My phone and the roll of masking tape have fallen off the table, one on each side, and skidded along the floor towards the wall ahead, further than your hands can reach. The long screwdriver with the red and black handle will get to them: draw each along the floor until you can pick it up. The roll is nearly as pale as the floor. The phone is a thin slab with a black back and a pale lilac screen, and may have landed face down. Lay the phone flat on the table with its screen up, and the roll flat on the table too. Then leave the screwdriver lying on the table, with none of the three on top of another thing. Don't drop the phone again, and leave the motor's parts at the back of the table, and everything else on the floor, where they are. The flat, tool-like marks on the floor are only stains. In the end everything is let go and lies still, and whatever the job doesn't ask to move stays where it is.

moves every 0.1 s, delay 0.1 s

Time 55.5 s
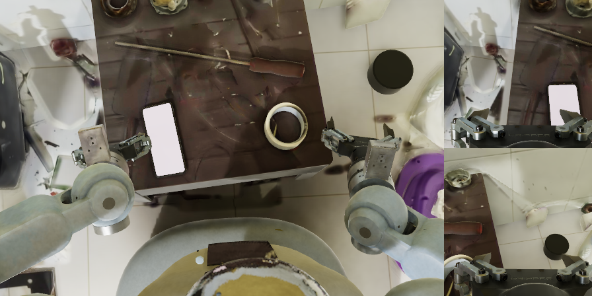C581 R565800312508574567599500488102e631722211 L444804303489589544597501523103e376718226

hold
hold
hold
hold
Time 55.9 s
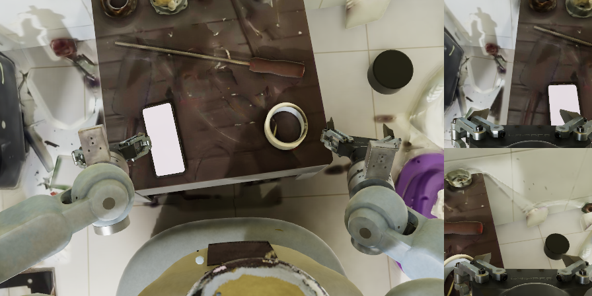C581 R565800312507574567599501488102e631722211 L444804303489589544597501523103e376718226

hold
hold
hold
hold
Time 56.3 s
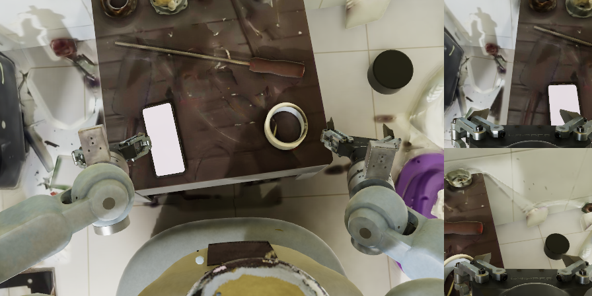C581 R565800311507574567599501488102e631722211 L444804303489589544597501523103e376718226

hold
hold
hold
hold
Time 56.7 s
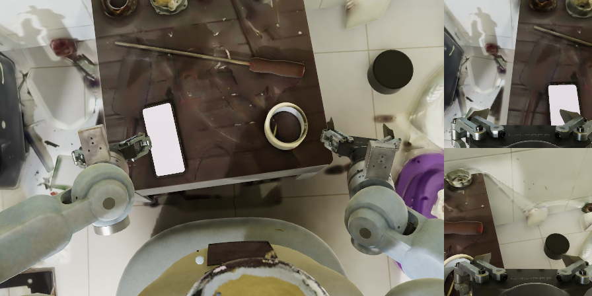C581 R565800311507574567599501488102e631722211 L444804303489589544597501523103e376718226

done
